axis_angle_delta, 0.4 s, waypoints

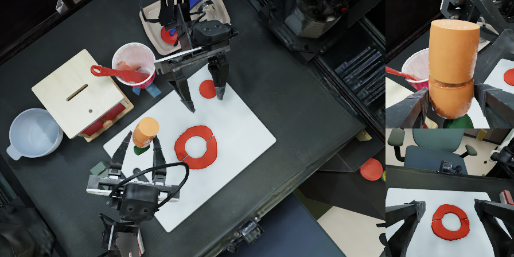R -29 -92 163, -86 31 -40, 20 93 29, 62. L -17 53 204, 70 -68 -21, -72 -65 -24, 37. Camera -110 11 693, 10 -9 -99, -63 -78 0

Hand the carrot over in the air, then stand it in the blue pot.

right position: 0.7 -0.4 -0.1; rotation: -0.64 -0.58 0.50 1.0; gripper: 6.2
left position: 3.2 4.7 0.2; rotation: 0.28 0.75 0.60 9.5; gripper: 0.0
